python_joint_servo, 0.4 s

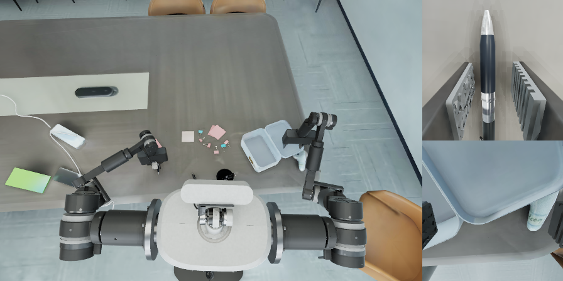R joints -69 75 100 -107 14 129 -6, 489 -422 150, 3 0 -100, 0 -100 0, 80. L joints -109 -68 145 -106 -38 101 109, 402 309 18, -17 -4 -99, -21 98 0, 27. Camera -109 20 1345, 46 -1 -89, 2 -100 2
right.servo_j([-1.196, 1.316, 1.737, -1.876, 0.239, 2.258, -0.100])
right.gripper.move(0.080)
left.servo_j([-1.902, -1.184, 2.534, -1.845, -0.660, 1.763, 1.905])
left.gripper.move(0.027)

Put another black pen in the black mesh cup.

left.servo_j([-1.886, -1.198, 2.514, -1.843, -0.643, 1.774, 1.919])
left.gripper.move(0.000)
